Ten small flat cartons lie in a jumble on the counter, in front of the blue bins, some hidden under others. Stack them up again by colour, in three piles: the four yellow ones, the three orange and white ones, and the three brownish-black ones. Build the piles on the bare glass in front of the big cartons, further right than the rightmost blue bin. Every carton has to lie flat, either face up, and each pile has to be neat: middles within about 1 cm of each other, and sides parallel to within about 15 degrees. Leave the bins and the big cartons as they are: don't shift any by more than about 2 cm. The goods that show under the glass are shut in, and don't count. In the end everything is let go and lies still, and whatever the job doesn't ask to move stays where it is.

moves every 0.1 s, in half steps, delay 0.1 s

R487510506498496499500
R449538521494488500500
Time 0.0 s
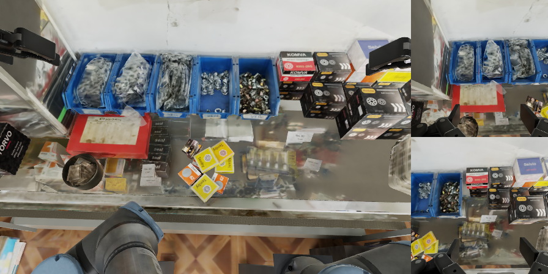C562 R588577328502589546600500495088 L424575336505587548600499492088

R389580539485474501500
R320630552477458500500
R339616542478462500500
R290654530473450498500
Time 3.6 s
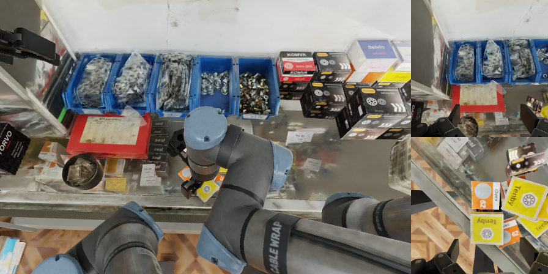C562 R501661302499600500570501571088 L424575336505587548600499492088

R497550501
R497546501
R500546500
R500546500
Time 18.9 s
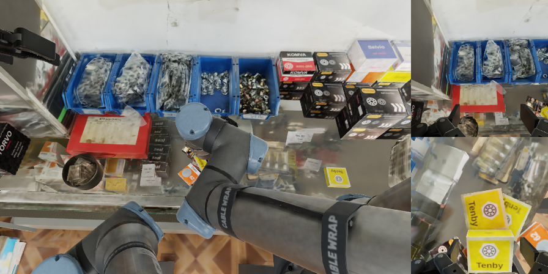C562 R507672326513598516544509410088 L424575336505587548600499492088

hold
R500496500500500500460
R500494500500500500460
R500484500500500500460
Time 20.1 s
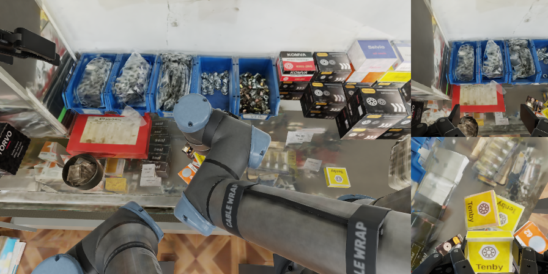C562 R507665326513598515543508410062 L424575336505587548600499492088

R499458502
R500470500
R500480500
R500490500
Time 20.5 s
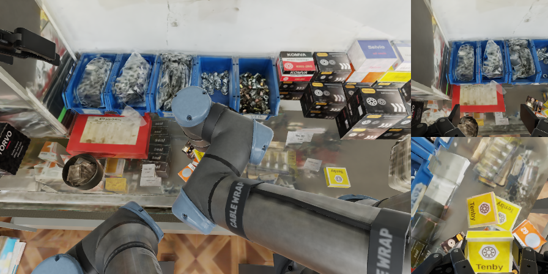C562 R507660326513598515543508410062 L424575336505587548600499492088

R500494500
R499496502
hold
hold
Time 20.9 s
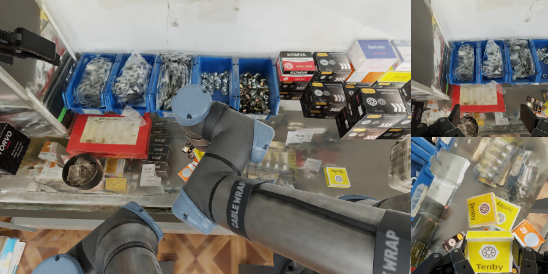C562 R507659326513598515543508410062 L424575336505587548600499492088

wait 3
R507502503
R530504511497504501490
R564506524495508502490
R608510537490512503490
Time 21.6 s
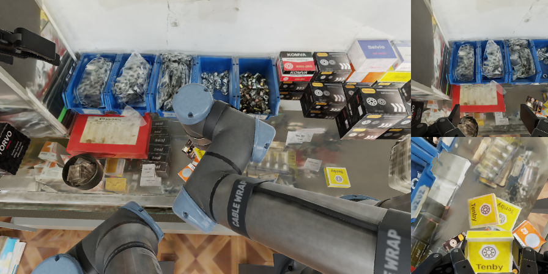C562 R508659327513598515543508410062 L424575336505587548600499492088

R652514545488518504490
R694518548483522506490
R730520542481526510490
R757522527480530514490
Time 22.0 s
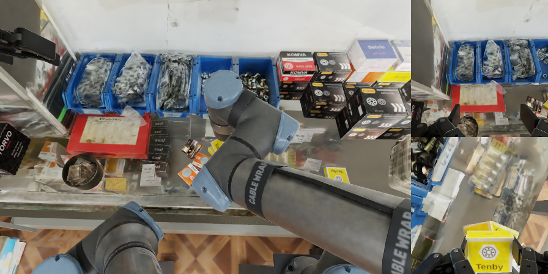C562 R524660332512599509537504407062 L424575336505587548600499492088

R704518515485524511490
R717518498486526514490
R725518480487528517490
R747518459490530520490
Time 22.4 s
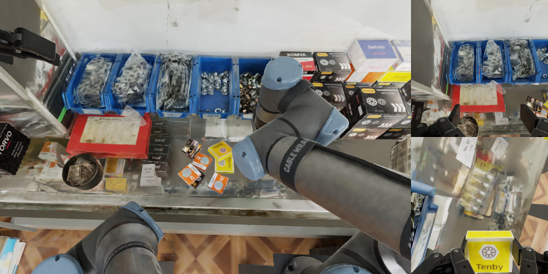C562 R552662335508600501526499403062 L424575336505587548600499492088

R697514461492524516490
R699514443496526518490
R694512428497526520490
R696512412499528521490
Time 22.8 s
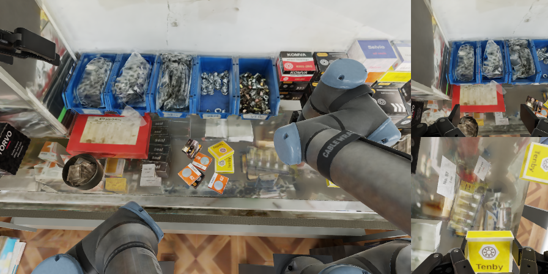C562 R578664331500600497515497401062 L424575336505587548600499492088

R692512399500530522490
R672512396503528520490
R644510401506524517490
R614508413505520515490
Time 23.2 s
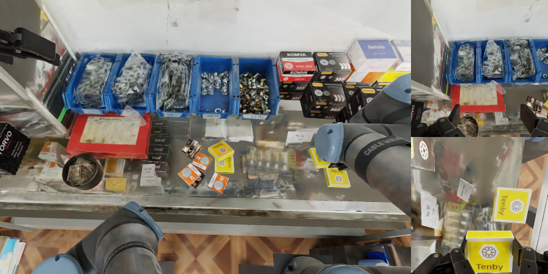C562 R601665320491600497503498400062 L424575336505587548600499492088

R580506434505514510490
R549504454503510508490
R527502474502506505490
R512502485
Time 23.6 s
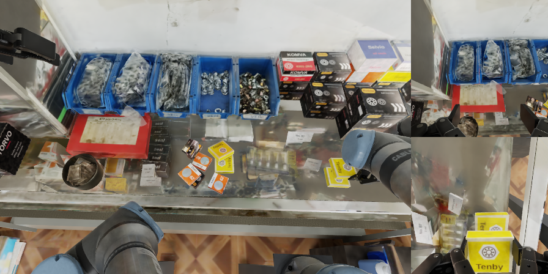C562 R613666312486599500497500400062 L424575336505587548600499492088

R505502491
R501502496
hold
hold
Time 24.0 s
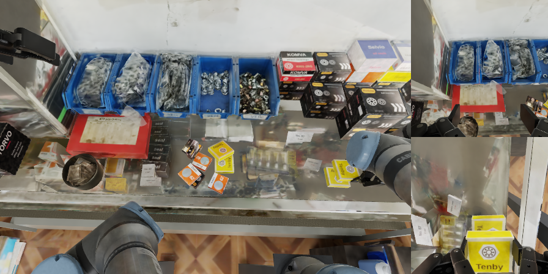C562 R614666311485599501495500400062 L424575336505587548600499492088

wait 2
R500514500
R500524500
R500536500
R500542500
R500534500
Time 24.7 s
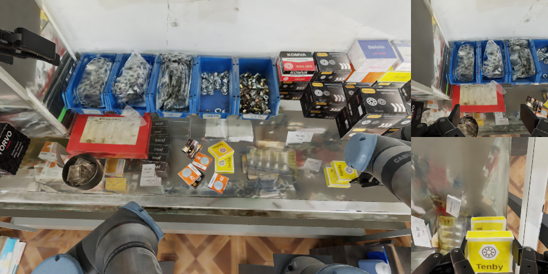C562 R614668310485599501495500400062 L424575336505587548600499492088

R500530500
R500524500
R500518500498500499519
R500512500498500499519
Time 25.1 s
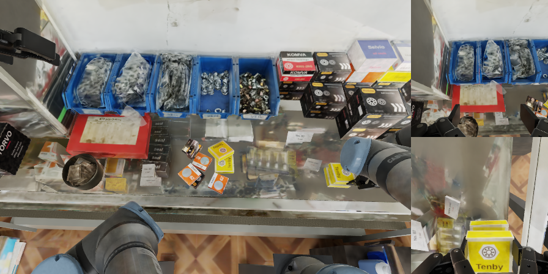C562 R614672310485599501495500400062 L424575336505587548600499492088

R500508500501500498519
R500504500501500498519
R500502500501500498513
hold
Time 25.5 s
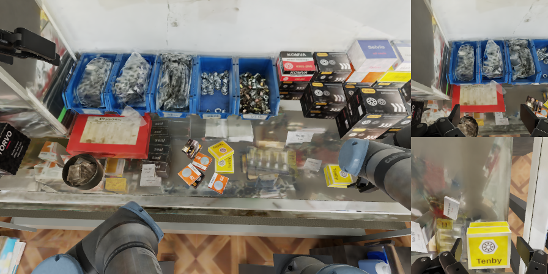C562 R614674310485599501495500400081 L424575336505587548600499492088

R500486500
R500474500
R500462500
R501464503
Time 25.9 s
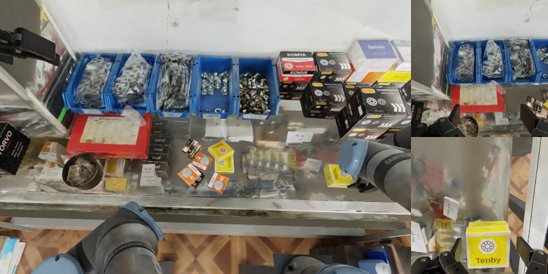C562 R614673310486599501495500400081 L424575336505587548600499492088

R501460503500500500507
R501458503500500500507
R501454503500500500507
R499450502500500500507
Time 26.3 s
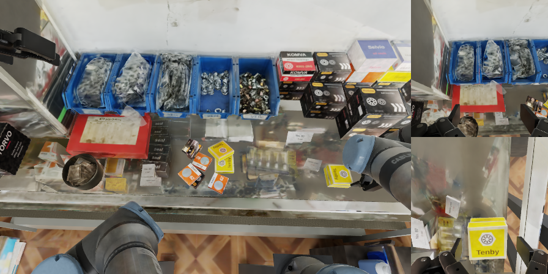C562 R614668310486599501495500400084 L424575336505587548600499492088

R499454502
R500464500
R500476500
R500486500
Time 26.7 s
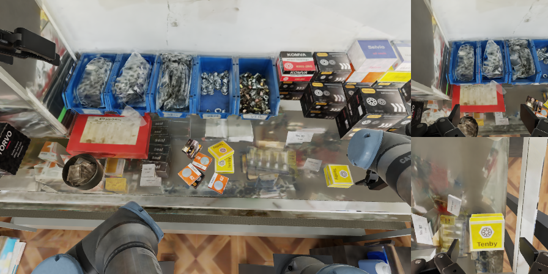C562 R614663310486599500495500400088 L424575336505587548600499492088

R501492503
R501494503
R501496503
hold
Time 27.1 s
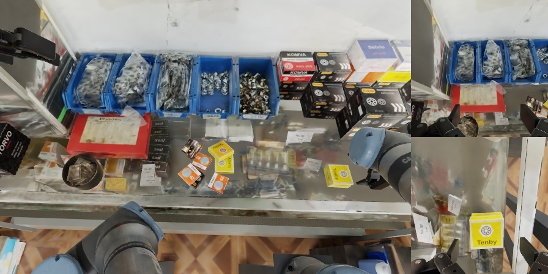C562 R614662310486599500495500400088 L424575336505587548600499492088

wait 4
R495500502
R482500514500494500500
R458500533498490499500
R430500555499482497500
R397500574497476497500
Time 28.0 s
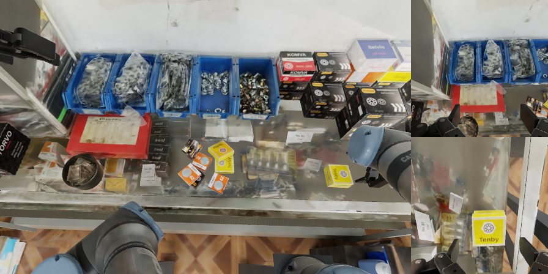C562 R612662312486599500497500400088 L424575336505587548600499492088

R362500587498470495500
R329498596498464493500
R295498596499458491500
R263498590499454491500
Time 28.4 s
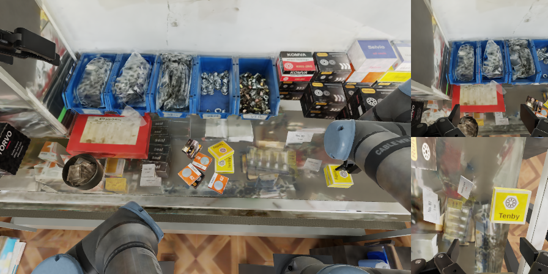C562 R597661322488599498509499400088 L424575336505587548600499492088

R309498565499464491500
R290500551501462492500
R269500534501460492500
R237500518504454491500
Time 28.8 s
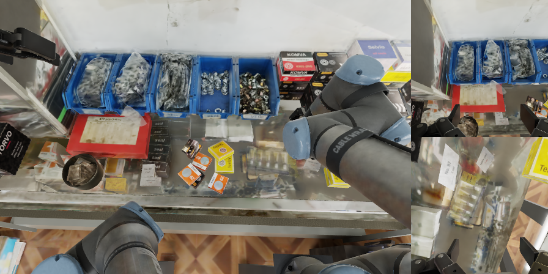C562 R572661331492600496526498403088 L424575336505587548600499492088

R285500509503464493500
R271500490503462493500
R264500468505460493500
R246500447505458493500
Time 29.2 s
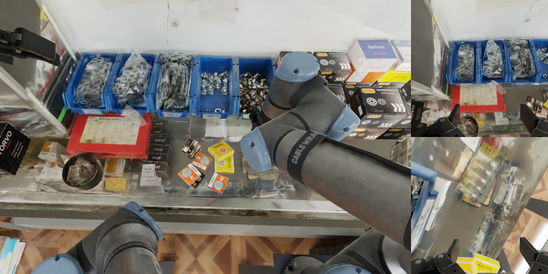C562 R543661333496600496542498409088 L424575336505587548600499492088

R300500452504466495500
R302500436506466496500
R311500424505468498500
R315502413505468498500
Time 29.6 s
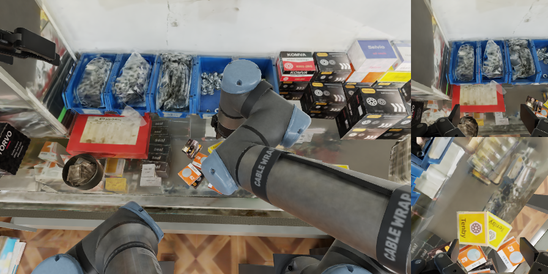C562 R517661327499600497555498417088 L424575336505587548600499492088

R329502410505470498500
R357502416505474498500
R394502434503482499500
R432502455503488499500
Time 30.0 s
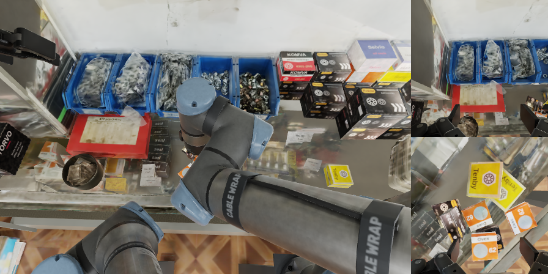C562 R496661317500600499565500424088 L424575336505587548600499492088

R461502474501494498500
R480502486
R489502494
R497502497
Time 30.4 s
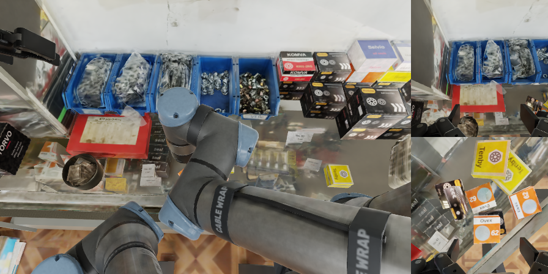C562 R490661313500600500568500427088 L424575336505587548600499492088

hold
hold
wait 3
R500512500500500500485
R500524500499500502485
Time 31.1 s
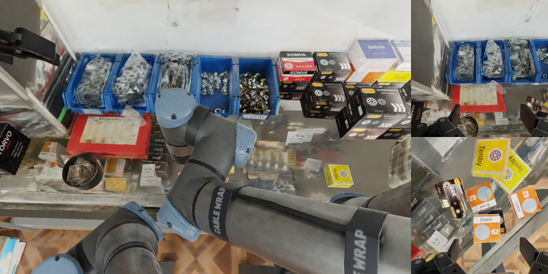C562 R490661313501600500568499427088 L424575336505587548600499492088

R500534500501500503485
R500542500
R502546501500502500500
R502546501
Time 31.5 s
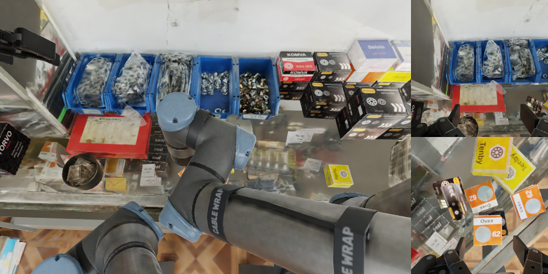C562 R489664313500600500568500427072 L424575336505587548600499492088

R502548501
R503548499
R503550499
R503548499
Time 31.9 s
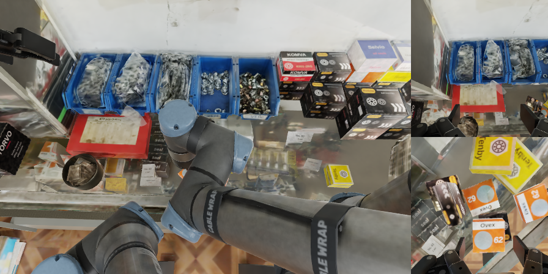C562 R489670313500600500568500426072 L424575336505587548600499492088

R502542501
R500534500
R500522500500500500460
R500512500500500500460
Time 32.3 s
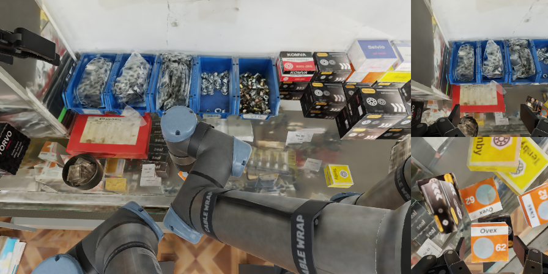C562 R489675313500600500567500426072 L424575336505587548600499492088

R502504501500500500460
R502498501
R502496501500500500460
R503494499500500500460
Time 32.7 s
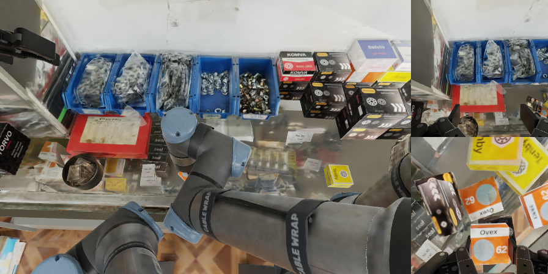C562 R489676313500600500567500426052 L424575336505587548600499492088

R502482501500500500460
R500470500499500502460
R500460500
R499454502
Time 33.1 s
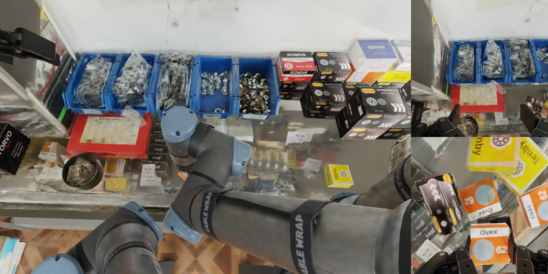C562 R490675313501600500567499426052 L424575336505587548600499492088

R500460500
R500458500
R500456500
R497454501
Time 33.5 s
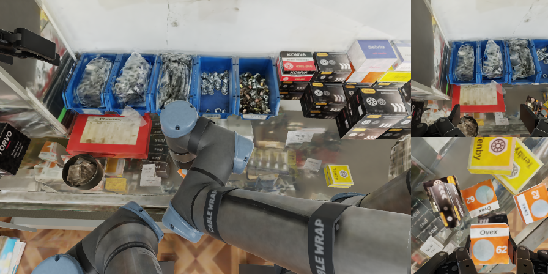C562 R490670313500600499567499426052 L424575336505587548600499492088

R497450501
R497458501
R500470500
R500480500
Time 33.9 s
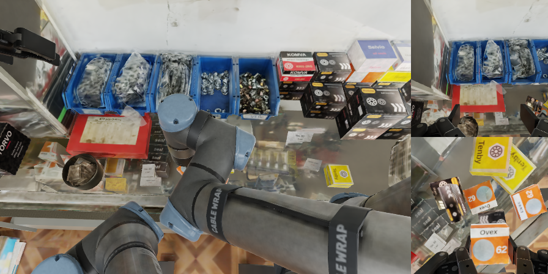C562 R490665313500600499567499426052 L424575336505587548600499492088

R500488500
R500494500
R500496500
hold
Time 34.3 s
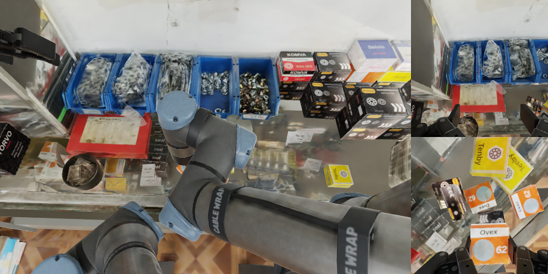C562 R490663313500600499567499426052 L424575336505587548600499492088

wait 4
R512502507501504498490
R550502521501512498490
R609504541501524498490
R678508556500540500490
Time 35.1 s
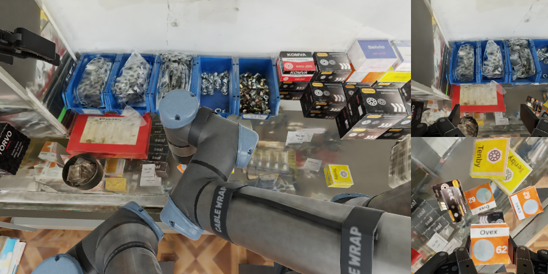C562 R491663314500600500566500425052 L424575336505587548600499492088

R742512562500554500490
R704512547500544500490
R740516533500554500490
R766522509500560500490
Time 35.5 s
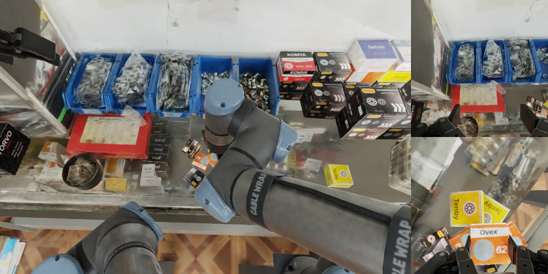C562 R515663321500600500551500414052 L424575336505587548600499492088

R718518499500550500490
R742524476500556500490
R747528452500560500490
R697524455500548500490
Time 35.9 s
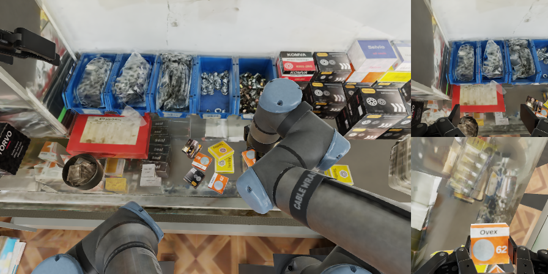C562 R544666322500600500531500405052 L424575336505587548600499492088

R698526436500550500490
R683528424500548500490
R665526419500546500490
R632522428500538500490
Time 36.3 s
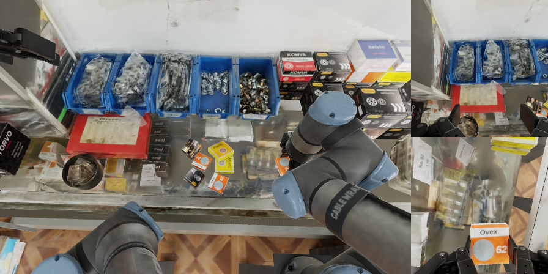C562 R569669315500600500510500400052 L424575336505587548600499492088

R588516448500526500490
R551510468500516500490
R526506482500508500490
R512504490
